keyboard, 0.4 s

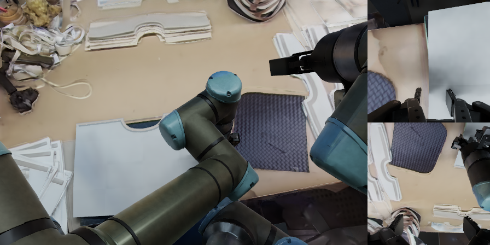R 217 472 300, -9 87 48, -98 1 -20, 88. L 87 842 221, 0 98 -20, -100 0 -2, 40. Camera 899, 0 94 35, 100 0 0

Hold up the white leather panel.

L> f4
